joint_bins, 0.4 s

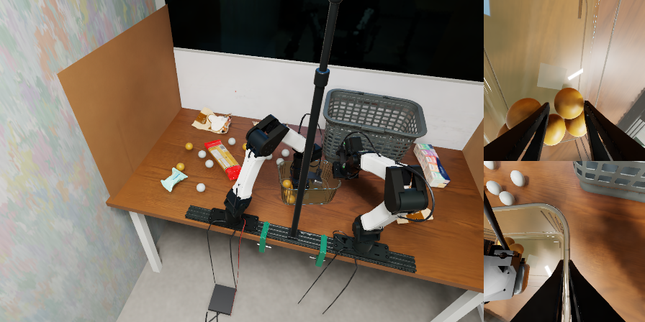R joints 20 71 41 -29 -5 7, 282 -136 122, 47 25 -85, 27 -95 -13, 7. L joints -43 110 68 -51 13 31, 213 6 37, -18 -12 -98, -94 -28 21, 46. Camera -691 41 1022, 71 18 -68, 25 -97 0

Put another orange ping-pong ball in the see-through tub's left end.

128 127 128 128 128 128 0 131 123 135 116 128 131 122
